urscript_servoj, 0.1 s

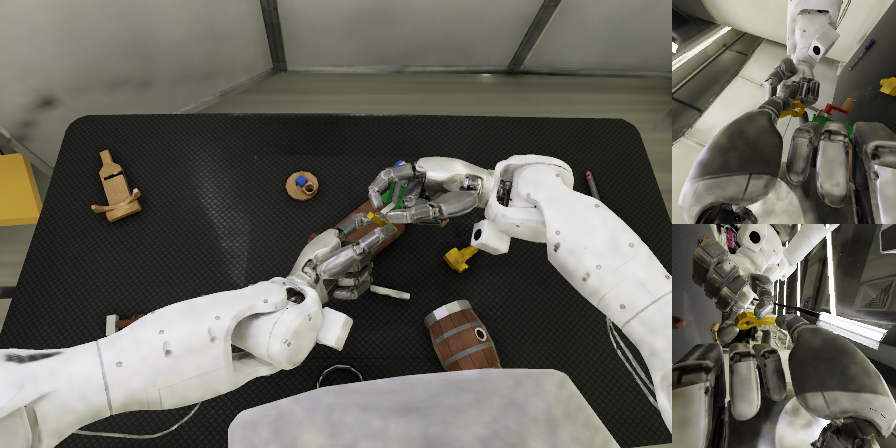R joints 62 -33 22 64 -48 44 15, 466 -11 215, -56 83 1, -76 -52 39, 19, tips -38 -83 197, -35 -106 196, -18 -77 99, 1 -78 93, 19 -85 82. L joints 62 -43 -4 102 6 -25 17, 457 -21 178, 29 -93 23, 59 -1 -80, 22, tips -45 83 195, -44 113 196, -21 74 101, -1 77 95, 18 83 84. Camera 176 52 786, 42 0 -91, 1 -100 0
servoj([1.0893, -0.5833, 0.3790, 1.1127, -0.8448, 0.7594, 0.2577]) # right
rq_move(203) # right
set_thumb([-0.038, -0.083, 0.197]) # right
set_index([-0.035, -0.106, 0.196]) # right
set_middle([-0.018, -0.077, 0.099]) # right
set_ring([0.001, -0.078, 0.093]) # right
set_little([0.019, -0.085, 0.082]) # right
servoj([1.0861, -0.7487, -0.0712, 1.7839, 0.1099, -0.4294, 0.2891]) # left
rq_move(197) # left
set_thumb([-0.045, 0.083, 0.195]) # left
set_index([-0.044, 0.113, 0.196]) # left
set_middle([-0.021, 0.074, 0.101]) # left
set_ring([-0.001, 0.077, 0.095]) # left
set_little([0.018, 0.083, 0.084]) # left

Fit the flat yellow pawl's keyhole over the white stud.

servoj([1.1201, -0.5852, 0.3484, 1.0628, -0.8492, 0.7823, 0.3020]) # right
rq_move(188) # right
set_thumb([-0.039, -0.082, 0.197]) # right
set_index([-0.036, -0.108, 0.196]) # right
rq_move(255) # left
set_index([-0.045, 0.114, 0.197]) # left
